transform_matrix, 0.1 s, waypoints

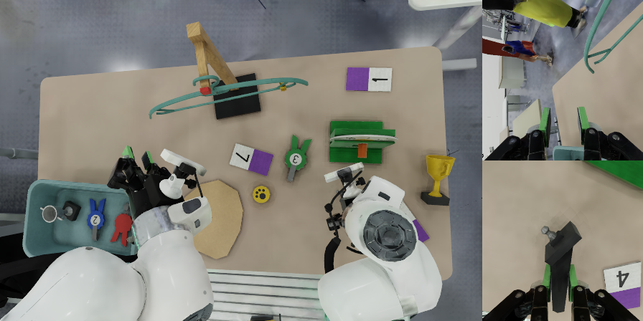R 382 -335 50, 0 0 -100, 31 -95 0, 23. L 508 112 293, 71 53 -47, -15 -54 -83, 36. Camera 467 -210 860, 5 19 -98, 1 -98 -19
right matrix: 0.951 0.309 0.001 0.382 0.309 -0.951 0.000 -0.335 0.001 0.000 -1.000 0.050; gripper: 0.023
left matrix: 0.690 -0.151 0.708 0.508 -0.659 -0.536 0.528 0.112 0.300 -0.831 -0.469 0.293; gripper: 0.036

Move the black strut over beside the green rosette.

right matrix: 0.969 0.249 0.000 0.383 0.249 -0.969 -0.001 -0.325 0.000 0.001 -1.000 0.054; gripper: 0.000
left matrix: 0.709 -0.183 0.682 0.494 -0.638 -0.580 0.507 0.125 0.302 -0.794 -0.527 0.294
